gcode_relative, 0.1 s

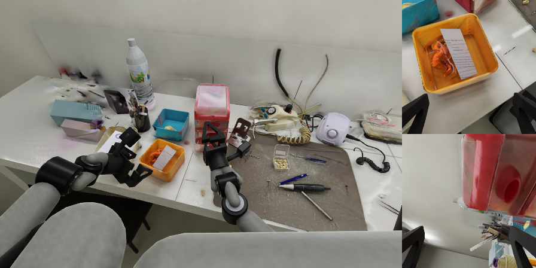R 516 37 189, 95 25 20, 21 -4 -98, 89. L 439 251 129, 50 -50 -71, -71 -71 0, 89. Base. Camera 65 60 647, 70 0 -72, -1 -100 -1

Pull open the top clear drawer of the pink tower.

T1 G91 G1 X-4.1 Y-2.9 Z-5.5 A1.2 B0.4 C-1.8 S88.9
T2 G91 G1 X0.0 Y0.0 Z0.0 A0.0 B0.0 C0.0 S88.9
